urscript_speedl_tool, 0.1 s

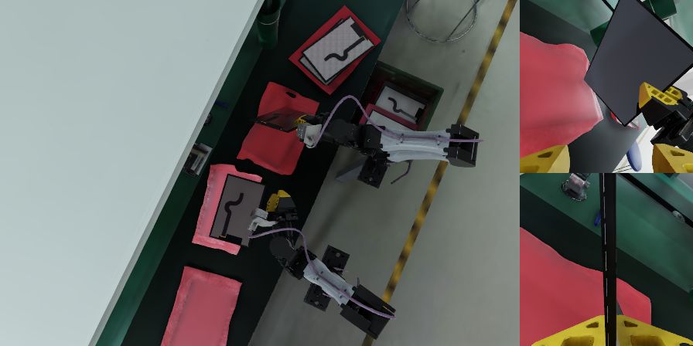R 119 1328 298, -84 42 35, 11 -51 85, 2. L 53 1320 67, -11 17 98, 40 -89 20, 43. Camera 1486, 0 99 10, 100 0 0

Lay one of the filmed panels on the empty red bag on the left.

speedl(in_tool([-0.017, -0.012, 0.000, 0.01, -0.04, -0.02]), a=5) # right
rq_move(255) # right
speedl(in_tool([-0.001, 0.001, 0.003, 0.00, 0.00, 0.00]), a=5) # left
rq_move(137) # left
